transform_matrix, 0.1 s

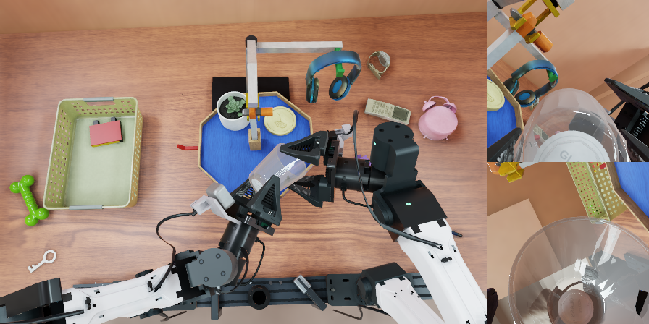R 227 -50 272, 22 94 -25, -42 -14 -90, 93. L 203 -4 269, 90 -43 10, -32 -49 81, 61. Camera 33 31 895, 32 0 -95, -2 -100 -1
right matrix: 0.878 -0.423 0.223 0.227 -0.305 -0.137 0.942 -0.050 -0.368 -0.896 -0.250 0.272; gripper: 0.093
left matrix: 0.305 -0.323 0.896 0.203 0.757 -0.488 -0.434 -0.004 0.577 0.811 0.095 0.269; gripper: 0.061

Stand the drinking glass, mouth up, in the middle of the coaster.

right matrix: 0.855 -0.462 0.237 0.230 -0.331 -0.133 0.934 -0.042 -0.401 -0.877 -0.266 0.259; gripper: 0.094
left gripper: 0.021
